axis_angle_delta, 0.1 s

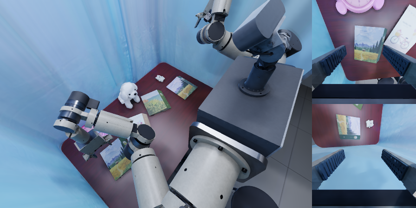R 375 -429 408, 29 -1 -96, 96 -2 29, 76. L 384 384 157, 2 -4 -100, -9 -99 4, 76. Camera 76 353 821, 35 -43 -83, -77 -64 0

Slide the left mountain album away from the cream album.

left position: 2.9 -3.2 -2.5; rotation: -0.38 -0.32 -0.87 2.9
